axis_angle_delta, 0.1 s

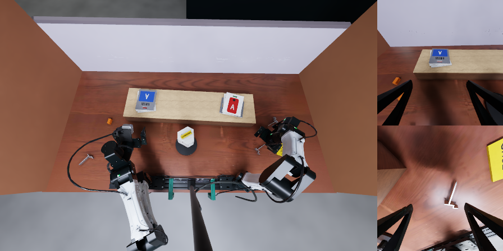R 231 -401 76, 13 3 -99, -69 -72 -11, 98. L 249 292 207, 93 -4 -37, -4 -100 0, 98. Camera 23 32 896, 34 -1 -94, 1 -100 1

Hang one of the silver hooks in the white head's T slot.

right position: -1.1 -1.1 -0.3; rotation: -0.08 0.59 -0.81 6.9; gripper: 9.8
left position: 0.0 0.0 0.0
